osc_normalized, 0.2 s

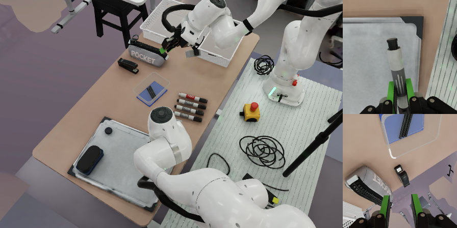R 527 -96 204, 54 24 -81, 28 85 44, 36. L 298 326 82, 1 -1 -100, -97 -23 0, 19. Camera 50 710 1151, 26 -46 -85, -87 -49 0

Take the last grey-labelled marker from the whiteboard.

[0.000, 0.000, 0.000, 0.000, 0.000, 0.000, 0.17, 0.131, -0.282, 0.130, -0.250, 0.073, 0.136, 1.00]
